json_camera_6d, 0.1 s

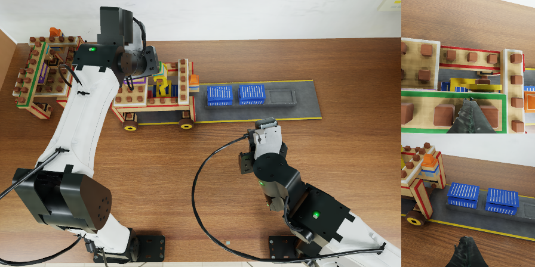R 122 1 590, -19 -68 71, 98 -21 6, 0. L -142 -191 666, 17 -25 95, 97 -13 -21, 0. Camera 785, -1 -36 -93
{"right": {"position": [0.122, 0.001, 0.590], "rotation": [-0.106, -0.704, -0.702, 0.977, -0.205, 0.059], "gripper": 0.000}, "left": {"position": [-0.142, -0.191, 0.666], "rotation": [-0.177, -0.960, -0.217, 0.969, -0.132, -0.207], "gripper": 0.000}}

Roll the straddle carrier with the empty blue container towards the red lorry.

{"right": {"position": [0.122, 0.001, 0.590], "rotation": [-0.105, -0.704, -0.703, 0.977, -0.204, 0.058], "gripper": 0.000}, "left": {"position": [-0.140, -0.193, 0.666], "rotation": [-0.176, -0.958, -0.225, 0.969, -0.129, -0.209], "gripper": 0.000}}
